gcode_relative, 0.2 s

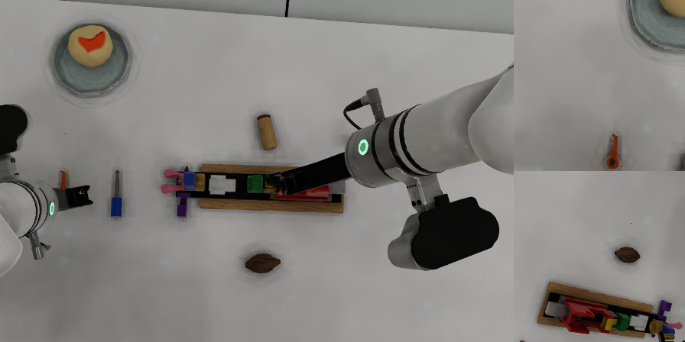R 299 -14 188, -2 46 -89, -34 83 44, 8. L 287 276 44, 15 5 -99, 26 -96 0, 20. Camera 159 19 910, 21 1 -98, 5 -100 0

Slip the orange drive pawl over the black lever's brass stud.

T1 G91 G1 X0.0 Y0.0 Z0.0 A0.0 B0.0 C0.0 S0.0
T2 G91 G1 X12.0 Y9.3 Z-4.7 A0.0 B0.0 C0.0 S20.7
